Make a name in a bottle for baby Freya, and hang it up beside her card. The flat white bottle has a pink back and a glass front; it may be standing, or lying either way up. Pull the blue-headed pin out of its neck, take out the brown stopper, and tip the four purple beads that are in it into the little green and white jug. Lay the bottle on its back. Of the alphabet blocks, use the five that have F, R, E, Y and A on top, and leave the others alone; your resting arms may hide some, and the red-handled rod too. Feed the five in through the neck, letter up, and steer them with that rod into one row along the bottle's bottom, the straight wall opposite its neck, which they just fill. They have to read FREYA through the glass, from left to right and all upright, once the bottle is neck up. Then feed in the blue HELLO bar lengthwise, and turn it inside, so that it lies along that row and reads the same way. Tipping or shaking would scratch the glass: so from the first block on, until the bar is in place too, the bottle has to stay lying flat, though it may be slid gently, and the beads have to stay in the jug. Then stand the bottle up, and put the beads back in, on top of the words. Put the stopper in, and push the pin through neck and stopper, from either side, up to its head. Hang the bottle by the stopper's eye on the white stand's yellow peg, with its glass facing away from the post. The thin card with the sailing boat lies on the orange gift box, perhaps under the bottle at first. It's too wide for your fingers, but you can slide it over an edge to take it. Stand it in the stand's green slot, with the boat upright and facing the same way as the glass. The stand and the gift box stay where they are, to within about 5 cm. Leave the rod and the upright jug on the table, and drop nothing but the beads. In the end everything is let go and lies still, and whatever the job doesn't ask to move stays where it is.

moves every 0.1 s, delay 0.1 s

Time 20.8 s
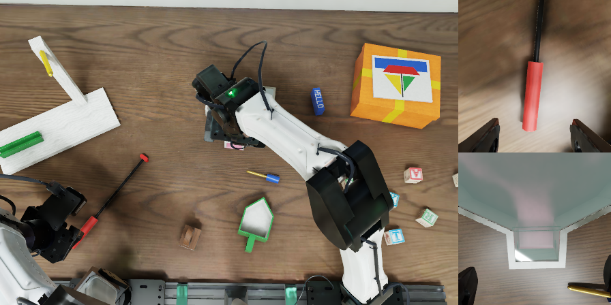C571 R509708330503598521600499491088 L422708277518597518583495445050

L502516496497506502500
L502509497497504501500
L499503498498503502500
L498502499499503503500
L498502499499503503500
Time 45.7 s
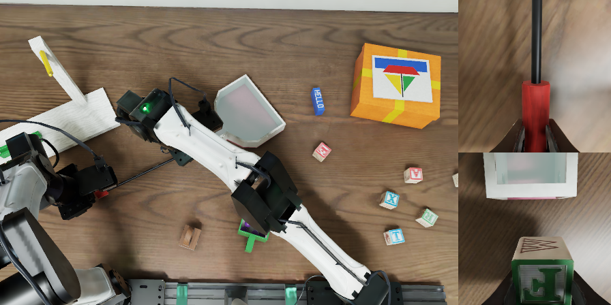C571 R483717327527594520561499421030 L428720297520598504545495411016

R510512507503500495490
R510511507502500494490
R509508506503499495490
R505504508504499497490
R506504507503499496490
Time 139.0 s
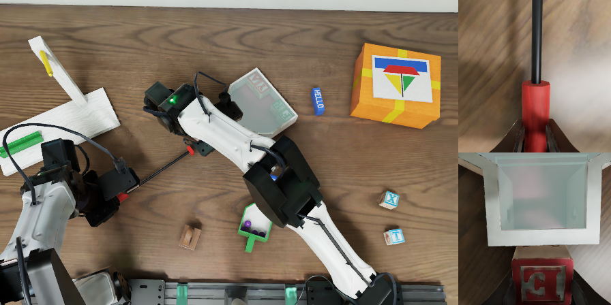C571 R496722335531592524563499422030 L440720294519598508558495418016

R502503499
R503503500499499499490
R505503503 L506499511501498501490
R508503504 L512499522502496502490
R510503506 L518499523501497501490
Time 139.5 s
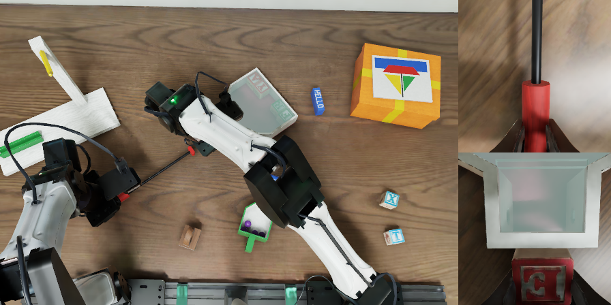C571 R497722336531592524564499423030 L442720295520598507557494418016

R510503506 L518498520501497501490
R508503504 L515499512500498501490
R506503502 L512499509501499502490
R503503501 L505498508502499502490
R503503501 L500498507502498502490
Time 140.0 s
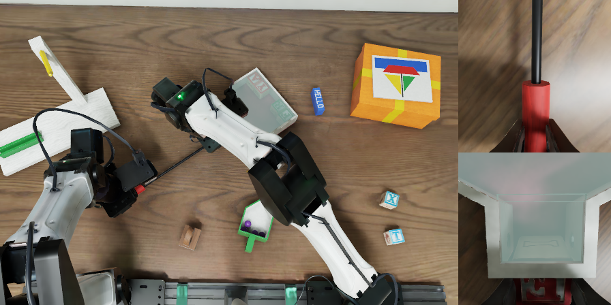C571 R499722337531592524564499423030 L450720298521598505556492418016

R503503501 L497498507502498503490
R503503501 L497498507502499503490
R503503501 L497498507503500503490
R503503501 L497498507503500503490
R503503501 L498498506502500502490
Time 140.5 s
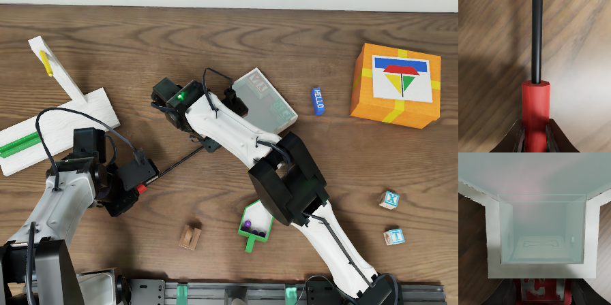C571 R499722337531592524564499423030 L449720299520598506557494418016

R503503501 L498498504
R502503500 L499498503
R502503500
R502503500
R502503500
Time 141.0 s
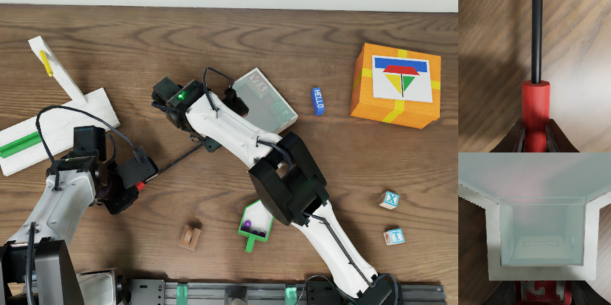C571 R499722338531592524564499423030 L449720300518598507558495418016

R502503500
R501503500
R501502500
R501502500
R501502500
R501502500
R501502500
R501502499500500499535
R501502499500500499535
R500502499500500500528
R495500498
R492500496
R492499497
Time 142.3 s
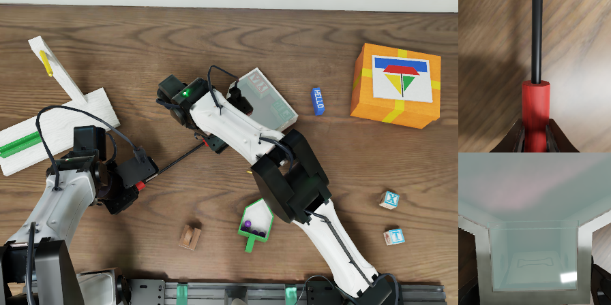C571 R502722338532592523563498422064 L449720300518598507558495418016

R494499498
R491491495
R488483492500500500500
R483471492500498501500 L505500504500498500490
R479462494500495503500 L509500509500496500490
R489463499497485504483 L515502513499496500490
R501466502494477503483 L518505513498496500490
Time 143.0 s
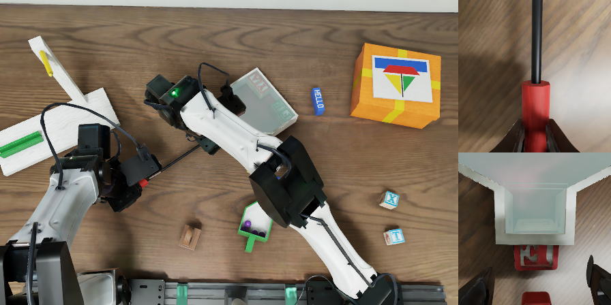C571 R497714335531592524567496426056 L452719303519598509558497418016

R528464510493467504491 L518505512497497501490
R550456520496460507500 L517502512498497501490
R570454528497456508500 L516501513498497501490
R577458527497453506500 L516503513498497501490
R575472522497450504500 L516505513498496501490
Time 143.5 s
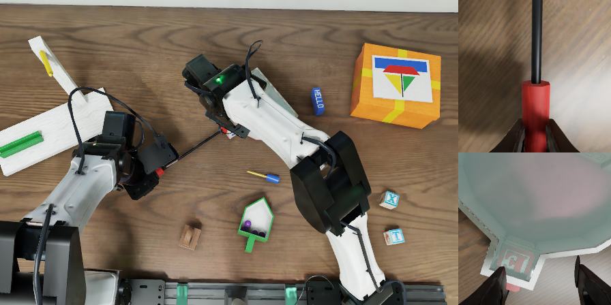C571 R518705343515595529591498459047 L461719309519598508557496418016

R571483518497448504500 L516504514498496501490
R573490519498451503500 L518504515498498501490
R575491522500456502500 L520504517499500502490
R567501526501466502500 L513504511
R558509528502475502500 L505504505
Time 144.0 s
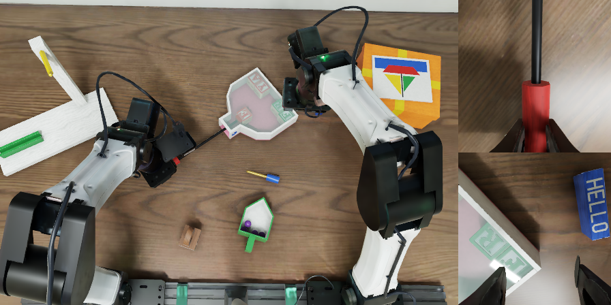C571 R555706352502596528600497504047 L470719315519598508556496417016

R530514516501483502500 L498504500
R508518505499488503500 L497505500
R496508501500491504500 L497505500
R492502499500494504500 L497505500
R493501499500496504500 L497504499
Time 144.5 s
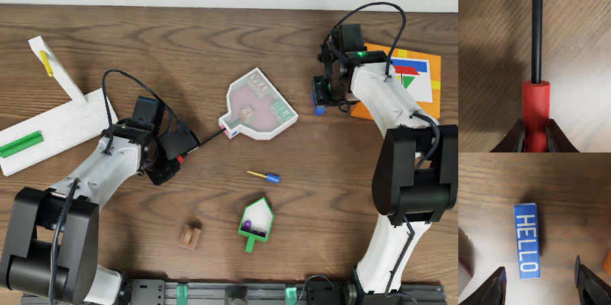C571 R564711356499596528599496516047 L470719315519598508557496418016

R494500499499497504500 L498502500
R494500498499498504500
R494500499499498504500
R495500499499498503500
R497500499
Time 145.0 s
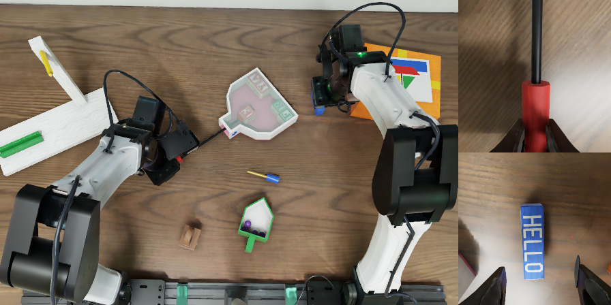C571 R563711356496596528598499518047 L470720316517598508558496418016

hold
hold
hold
hold
hold
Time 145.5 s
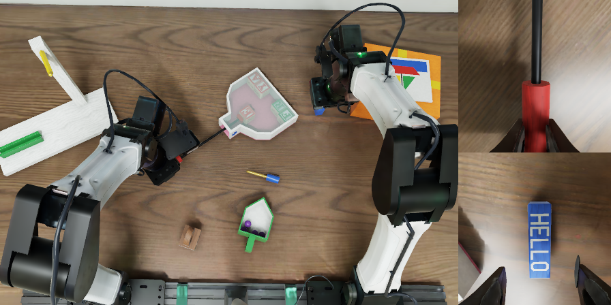C571 R563711355495596527598500519047 L470720316517598508558496418016

R500498501
R500498501
R501498502
R501498502
R500501504502501500500 L504500503499499499490
R500503506 L509500507
R499511508503502501500 L513501509
R499519509 L515501507
R499525506 L514501505498500500490
R500529501 L514501504
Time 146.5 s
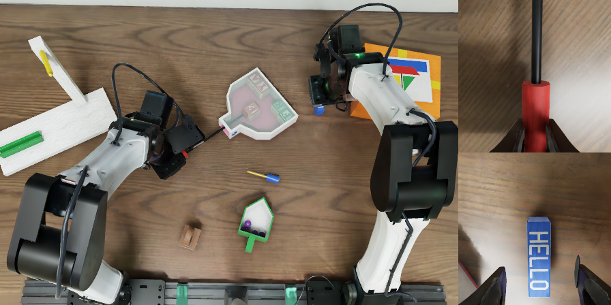C571 R562714360494595531598500519047 L474720320518598507558496418016

R500525499 L510500504
R500520497 L505500503500500501490
R500513496
R501509496
R501507495
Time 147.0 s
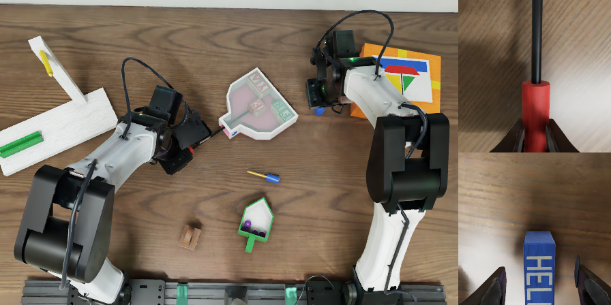C571 R562720361494595531598500519047 L476720321518598508558496418016

R501507495
R500507495
R500507495
R500505496499501500460
R500503498500501500460
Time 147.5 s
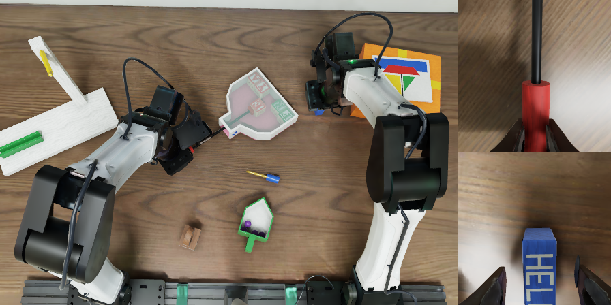C571 R562721359494595530598500518025 L477720321517598508558496418016

R500501500500500500475
R501501499500500500483
R501501499500500500483
R500501499500500500483
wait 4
L502500501
L505500503
L507500506500499500490
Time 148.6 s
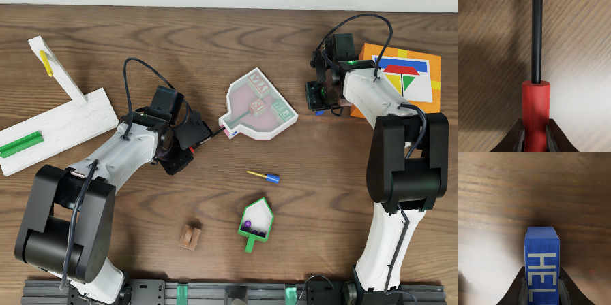C571 R562721359494595530598500518018 L477720321517598507557496418016

L507500507
L508500508
L510500509
L511500510
L512500510
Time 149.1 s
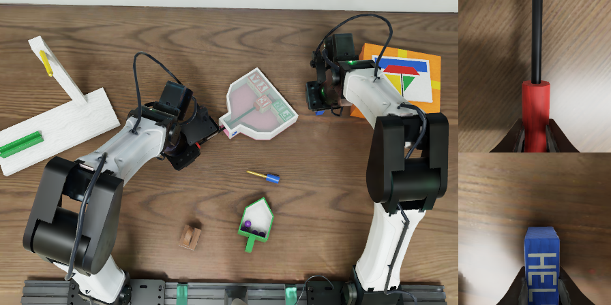C571 R562721359494595530598500517018 L481720325518598508558496418016

L512500510
L512500510500500500490
L507500507
L503500503
L501500502
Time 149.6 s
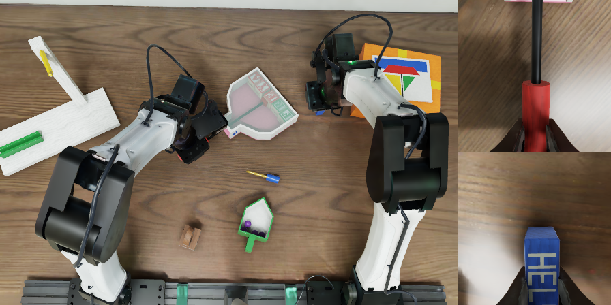C571 R562721359494595530598500517018 L485720327517598507557496418016

L501500502
L501500502
L501500502
L493498494500501499490
L485497487500501498490
L479497481
L475496478
L476494481503501498490
L477495480503501498490
